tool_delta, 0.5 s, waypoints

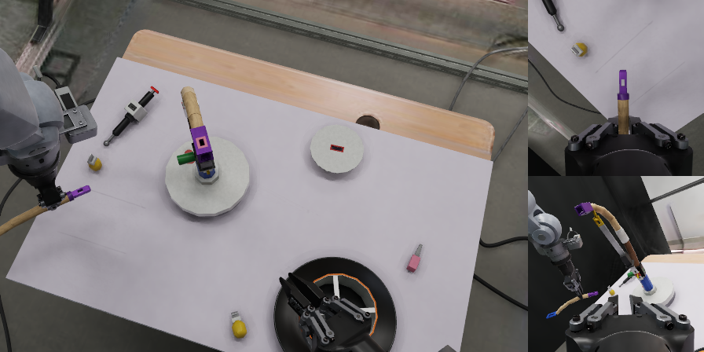R 34 738 159, -62 29 73, 76 47 46, 17. L -363 885 323, -21 98 -5, 51 7 -86, 15. Camera 983, 0 92 39, 100 0 0

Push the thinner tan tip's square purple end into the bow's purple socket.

R500500500500500500501 L497517432528520569485
